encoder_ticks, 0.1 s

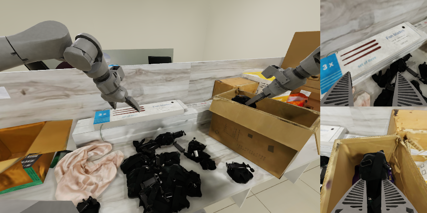R joints 50 -61 -149 -68 82 -36 42, 407 -458 271, 52 26 -81, 46 -89 0, 39. L joints -10 70 81 -117 -146 50 63, 328 200 279, 54 -12 -83, -21 -98 0, 119. Base. Camera -241 24 586, 89 1 -46, 1 -100 0
2621,1350,350,1272,2979,1642,2523,39,1936,2847,2970,712,382,2613,2768,119,0,0,2048

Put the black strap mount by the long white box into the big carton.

2573,1343,370,1289,2970,1671,2529,0,1936,2847,2970,712,382,2613,2768,119,0,0,2048
